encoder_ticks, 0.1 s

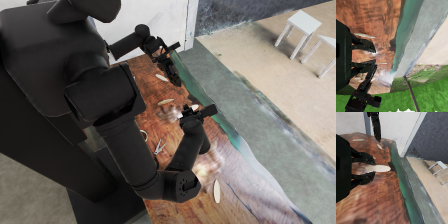R joints -6 -40 34 -100 -93 32 -19, 395 -84 93, 42 57 -70, -1 -77 -64, 26. L joints -16 13 1 -88 91 85 39, 422 53 155, 21 -65 -73, -4 -75 66, 27. Camera -21 -528 960, 30 47 -83, 84 -54 0
1978,1594,2431,912,993,2415,1834,26,1860,2192,2058,1051,3086,3009,2487,27

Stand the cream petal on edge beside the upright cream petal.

1974,1615,2436,922,992,2409,1850,15,1850,2173,2043,1075,3076,2998,2486,26
